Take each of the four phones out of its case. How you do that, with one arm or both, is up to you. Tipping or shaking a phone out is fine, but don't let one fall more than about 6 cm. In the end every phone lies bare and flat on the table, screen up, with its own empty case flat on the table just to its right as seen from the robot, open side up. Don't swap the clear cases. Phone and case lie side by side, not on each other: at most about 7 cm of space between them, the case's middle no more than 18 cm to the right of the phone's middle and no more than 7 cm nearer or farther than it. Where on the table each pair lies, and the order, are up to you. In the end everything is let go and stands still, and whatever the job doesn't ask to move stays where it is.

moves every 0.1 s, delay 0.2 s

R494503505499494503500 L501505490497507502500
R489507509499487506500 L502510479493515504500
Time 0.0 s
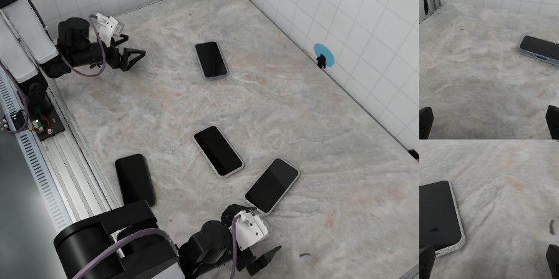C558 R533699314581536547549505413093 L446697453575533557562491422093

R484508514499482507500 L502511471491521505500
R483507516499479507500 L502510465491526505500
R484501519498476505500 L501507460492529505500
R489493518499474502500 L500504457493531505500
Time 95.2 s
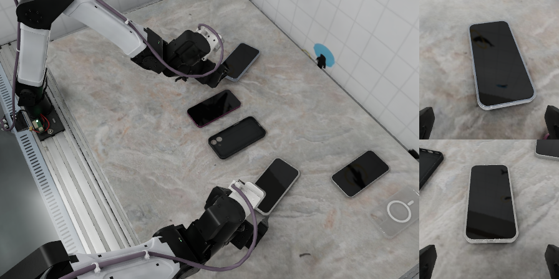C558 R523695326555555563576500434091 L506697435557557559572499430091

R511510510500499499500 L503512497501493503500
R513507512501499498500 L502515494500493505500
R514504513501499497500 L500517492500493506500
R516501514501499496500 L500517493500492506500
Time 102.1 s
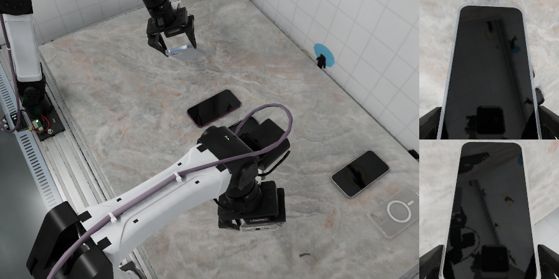C558 R525674305534592482594466504075 L479677427534593485594467509075

R511475476472488494500 L469467477472492493500
R512475477472487494500 L469468476472492493500
R512476478472487494500 L469470476471493492500
R512476479472487494500 L470471476471493492500
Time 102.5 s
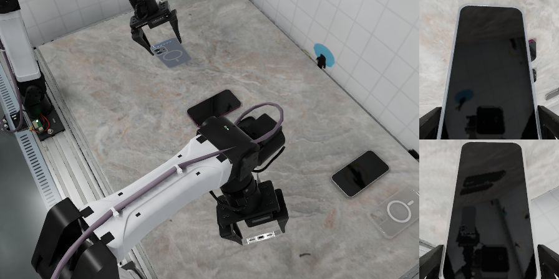C558 R525670298538585464592469523075 L471672424539586467591469527075

R513479480472488493500 L472473477471492492500
R513481481471488493500 L473475477470492492500
R513485482470487493500 L474477477470492492500
R512490481469487493500 L475478478470492492500
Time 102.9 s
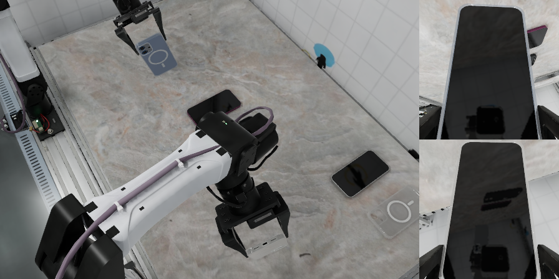C558 R527666294544575451588474540075 L462670422546575452586476544075

R510495482468487494500 L476479479470492492500
R511495484468487494500 L478479480470491491500
R512496488469486493500 L479480482471491491500
R512497490469486493500 L481481483471490491500
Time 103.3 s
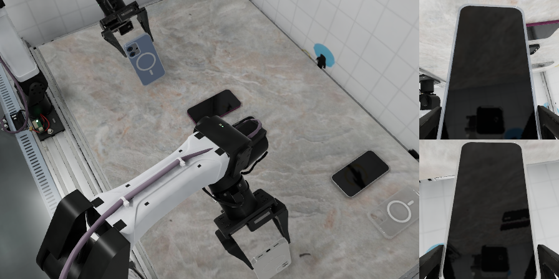C558 R527666289551560439582487556075 L454670421553560440580489559075

R511499492470486494500 L483483485471489491500
R510500494470486495500 L484487487471489492500
R504507497475489498500 L483498491475491495500
R497514500479492501500 L482510495480494499500
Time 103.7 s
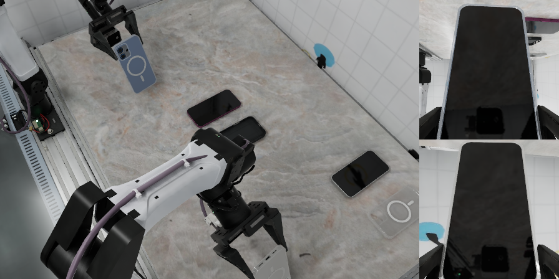C558 R527669286558545432574504567075 L448672420561545435573501569075

R498509502486494500500 L487507495485496499500
R492510508491497498500 L483506500489498499500
R486511513495499497500 L479506506492499499500
R484513514495499497500 L477507507492500500500
